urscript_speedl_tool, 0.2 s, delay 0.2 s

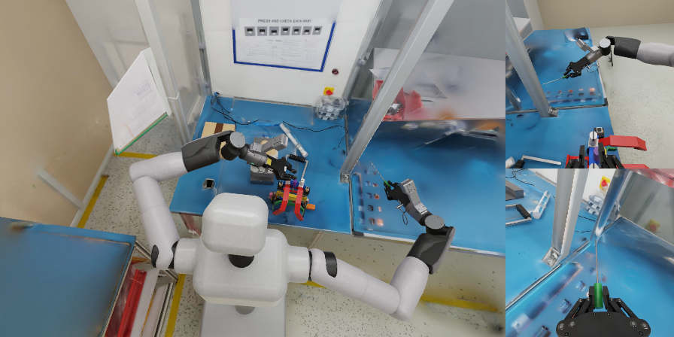R 598 1060 572, -27 40 88, 87 -29 40, 12. L 164 908 532, 85 52 -13, -16 2 -99, 21. Camera 1173, 1 85 52, 100 -1 0

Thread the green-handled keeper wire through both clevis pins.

speedl(in_tool([0.002, -0.003, 0.000, 0.01, 0.00, -0.01]), a=5) # right
rq_move(255) # right
speedl(in_tool([0.000, 0.000, 0.000, 0.00, 0.00, 0.00]), a=5) # left
rq_move(183) # left
